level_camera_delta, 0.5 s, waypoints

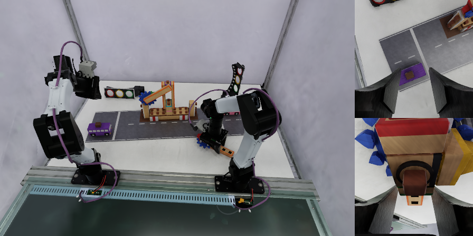R 195 799 635, 1 100 -1, 55 1 84, 54. L -385 581 772, 25 62 74, 95 0 -32, 48. Camera 819, -1 69 73, 100 1 0

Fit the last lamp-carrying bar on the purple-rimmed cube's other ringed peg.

R500500500500500500446 L500500500500500500501
